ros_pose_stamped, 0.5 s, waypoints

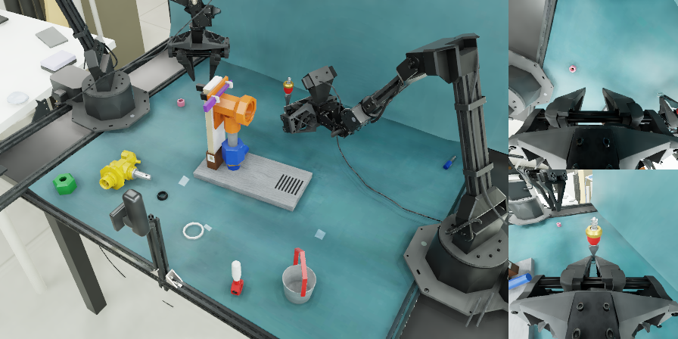R 208 38 69, 32 90 -29, 94 -34 0, 6. L 150 271 112, 0 -1 -100, 50 -87 1, 37. Camera -682 -439 796, 61 40 -69, 55 -84 0
right_pose: {position: {x: 0.2075, y: 0.0377, z: 0.0685}, orientation: {x: -0.658, y: -0.462, z: -0.486, w: 0.344}}
right_gripper: {position: 0.0056}
left_pose: {position: {x: 0.1496, y: 0.2708, z: 0.1123}, orientation: {x: 0.966, y: 0.258, z: -0.002, w: 0.007}}
left_gripper: {position: 0.0372}

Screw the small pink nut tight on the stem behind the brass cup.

right_pose: {position: {x: 0.2074, y: 0.0377, z: 0.0683}, orientation: {x: -0.658, y: -0.462, z: -0.486, w: 0.343}}
right_gripper: {position: 0.0000}
left_pose: {position: {x: 0.1318, y: 0.3387, z: 0.0748}, orientation: {x: 0.971, y: 0.239, z: -0.002, w: 0.001}}
left_gripper: {position: 0.0369}
